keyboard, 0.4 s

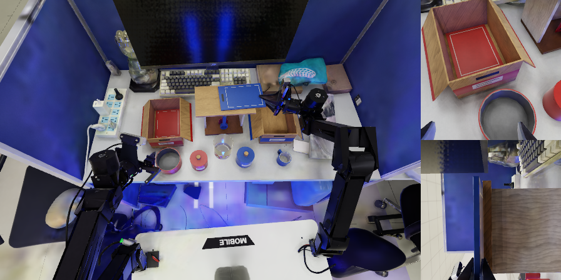R 188 661 503, -94 0 33, 0 100 0, 4. L -231 648 276, 22 59 78, 96 0 -27, 62. Camera 833, -1 90 44, 100 2 0

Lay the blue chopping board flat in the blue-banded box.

R> d25 r22 s31 e14 x4 L> x1
